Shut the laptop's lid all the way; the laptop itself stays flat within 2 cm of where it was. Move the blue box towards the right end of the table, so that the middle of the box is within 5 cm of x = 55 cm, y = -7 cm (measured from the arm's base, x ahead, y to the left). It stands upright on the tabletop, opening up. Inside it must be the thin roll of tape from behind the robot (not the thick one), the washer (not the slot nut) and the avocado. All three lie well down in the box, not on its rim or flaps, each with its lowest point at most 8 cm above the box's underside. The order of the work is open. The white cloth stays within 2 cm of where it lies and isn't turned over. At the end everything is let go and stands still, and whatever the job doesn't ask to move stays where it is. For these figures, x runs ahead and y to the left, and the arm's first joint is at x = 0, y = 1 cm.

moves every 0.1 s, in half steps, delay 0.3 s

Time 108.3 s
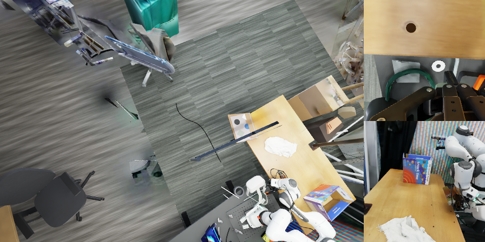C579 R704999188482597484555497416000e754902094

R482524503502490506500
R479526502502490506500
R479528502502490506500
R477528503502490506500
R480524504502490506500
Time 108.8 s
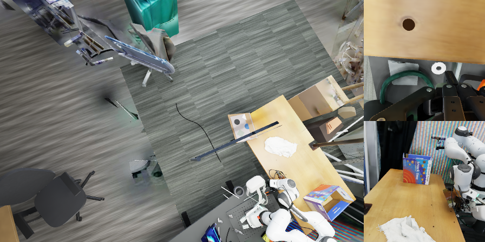C579 R703999187481597484557497418000e755903095

R482518508503492503500
R484514509503492503500
R484512509502494504500
R483512507502494504500
R483512507502494504500
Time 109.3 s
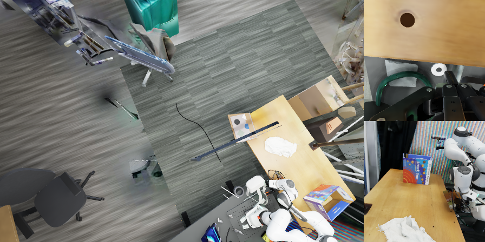C579 R702999186481597484559498419000e756904096

R484510509502496504500
R489506509
R497504508
R502502504
hold
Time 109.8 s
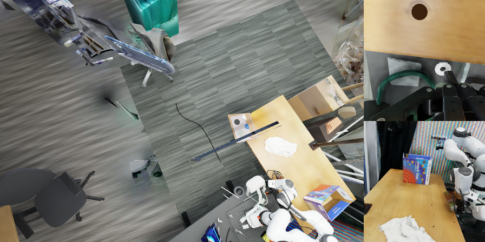C579 R700999187480597484561499421000e756906097

R503498497
R503498497
R502498495
R502498495
R502498495
R502498495
R503498497
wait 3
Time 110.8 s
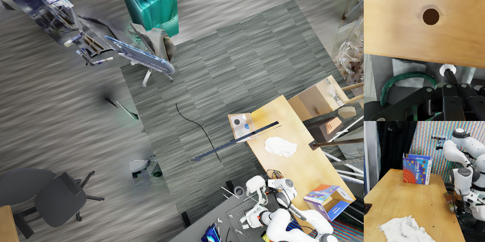C579 R700999188479597484561500421000e757907098

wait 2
R498502496
R498506494
R498510494
R498514494
R498516494
R496518495
R495518498
R494518501
R494520502
R493520505
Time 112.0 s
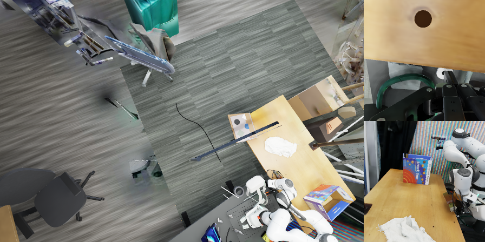C579 R700999187480597483561499421000e757908097

R492520506
R491522508
R491522510
R491524510
R500500500500500500500
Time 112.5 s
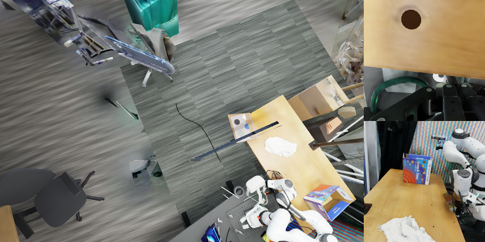C579 R701999185481597483561498421000e757908097

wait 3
R499504498
R499506498
R502508506501504497500
R504508514503508497500
R507508521504514494500
R508508529505516491500
R510508535507518491500
R511508537507518491500e509510520
R510508539507520491500
R509508542507520491500
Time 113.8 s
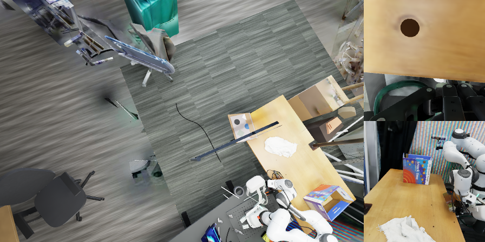C579 R701999186482597484559498419000e757908097

R505508537506516493500
R500508530505510496500
R498496525507514491500
R497482523509522485500
R498476516513528479538
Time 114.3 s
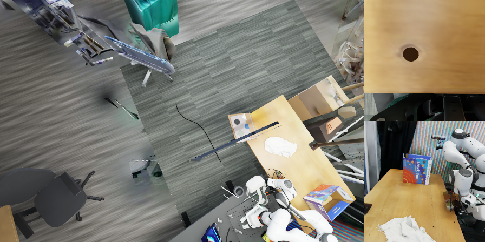C579 R704999190486598489552497414000e757908098

R501474506513532475538
R501480497509524481535
R502488490505516487526
R503494492503510492517
R502498495502508495508
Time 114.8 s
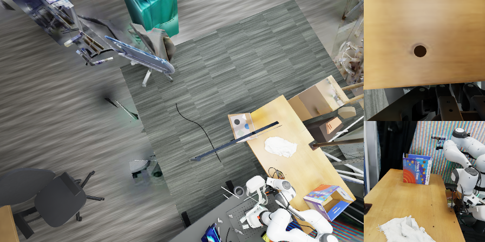C579 R704999193494600496541498409017e757907098

R501498497501506497500
R500498500501506497500
hold
hold
hold
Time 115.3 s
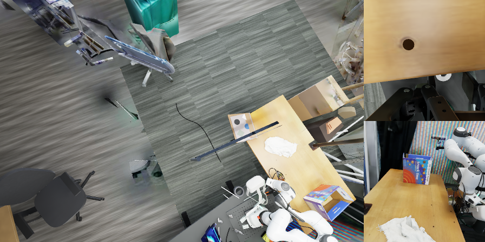C579 R704999192497600497537498407039e756905097

hold
hold
hold
hold
R499506503502500499492
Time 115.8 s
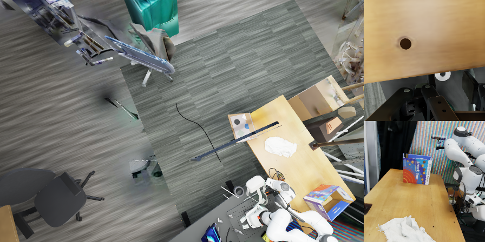C579 R704999192498600497535498406039e756904097

R497512503503502501492
R497514503503502501495
R494520502
R493522503503504503500
R491520504
R491516504
R489512505
